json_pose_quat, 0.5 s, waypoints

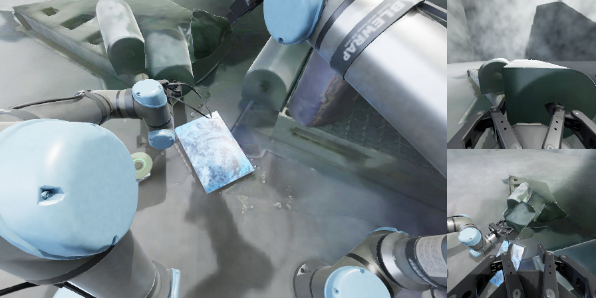R 581 -51 489, 44 49 -75, 74 -67 0, 58. L 693 220 192, 98 16 -12, 16 -99 0, 83. Camera 72 2 745, 49 -3 -87, -2 -100 2
{"right": {"position": [0.581, -0.051, 0.489], "rotation": [0.145, -0.855, -0.378, -0.324], "gripper": 0.058}, "left": {"position": [0.693, 0.220, 0.192], "rotation": [0.053, -0.746, -0.060, -0.661], "gripper": 0.083}}

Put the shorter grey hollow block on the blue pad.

{"left": {"position": [0.692, 0.217, 0.190], "rotation": [0.053, -0.747, -0.060, -0.660], "gripper": 0.087}}
